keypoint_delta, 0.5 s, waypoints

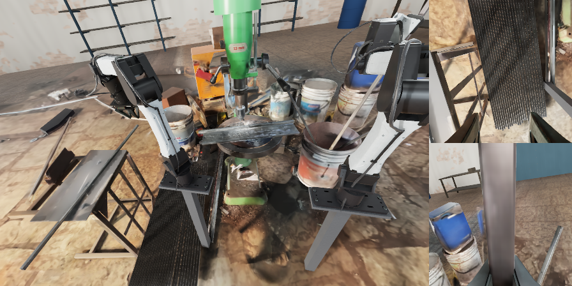R 626 195 694, 89 -1 45, 44 18 -88, 13. L -423 370 733, 2 98 22, 98 3 -19, 38. Camera 569, -7 62 78, 99 12 0

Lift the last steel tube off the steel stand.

R596640543522567434498566454 L342580472504503462494507458
